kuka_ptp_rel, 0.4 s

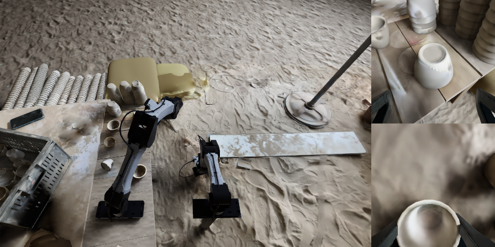R joints 1 201 103 22 -4 -16, 350 -187 35, 24 9 -97, 31 -95 -1, 54. L joints -26 149 122 -70 -60 -97, 489 136 537, 32 80 -50, 93 -38 -1, 94. Camera -187 -48 1427, 57 -3 -82, -2 -100 2

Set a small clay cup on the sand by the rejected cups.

R: PTP_REL {A1 -0.04, A2 0.05, A3 0.09, A4 -0.07, A5 -0.02, A6 -0.04}
R: GRIP(53.6)
L: PTP_REL {A1 0.35, A2 -0.14, A3 -0.33, A4 0.92, A5 0.17, A6 0.68}
L: GRIP(93.6)
